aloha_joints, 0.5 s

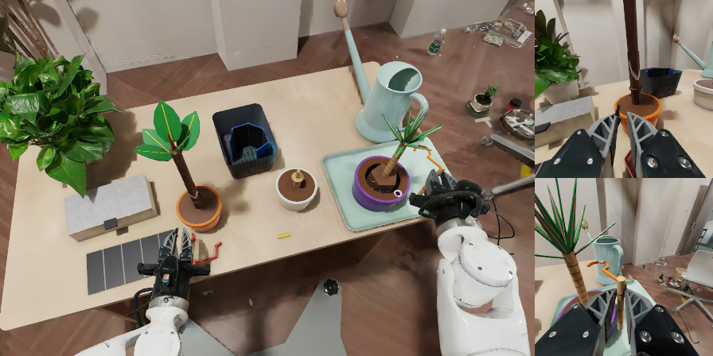R joints -122 -78 122 -129 27 31 -5, 378 -437 192, 89 -32 -32, -34 -94 -1, 9. L joints 63 -31 0 -115 -38 -19 59, 400 142 98, 96 -18 -20, -20 -97 -11, 10. Camera 104 0 817, 48 -10 -87, -20 -98 0
[1.094, -0.546, -0.001, -2.007, -0.661, -0.325, 1.027, 0.13, -2.121, -1.368, 2.122, -2.251, 0.471, 0.550, -0.092, 0.11]

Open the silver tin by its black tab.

[1.082, -0.437, -0.050, -2.026, -0.902, -0.348, 0.976, 0.11, -2.003, -1.330, 2.056, -2.176, 0.450, 0.579, -0.133, 0.00]
